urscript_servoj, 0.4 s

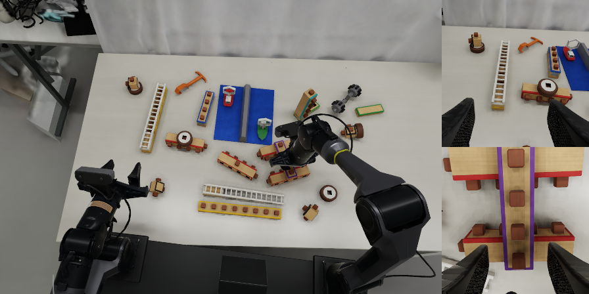R joints 25 106 -64 1 52 1, 307 -159 80, 2 2 -100, 38 -92 -1, 51. L joints -3 18 -13 -1 26 -3, 192 291 222, 90 -4 -44, -1 -100 5, 64. Camera -38 35 950, 39 3 -92, 11 -99 2
servoj([0.4289, 1.8568, -1.1253, 0.0184, 0.9035, 0.0155]) # right
rq_move(126) # right
servoj([-0.0477, 0.3186, -0.2268, -0.0102, 0.4531, -0.0568]) # left
rq_move(93) # left

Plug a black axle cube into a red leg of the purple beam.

servoj([0.4318, 1.8432, -1.1363, 0.0150, 0.9327, 0.0186]) # right
rq_move(123) # right
servoj([0.0001, 0.7091, -0.4940, -0.2596, 0.5978, -0.0476]) # left
rq_move(94) # left
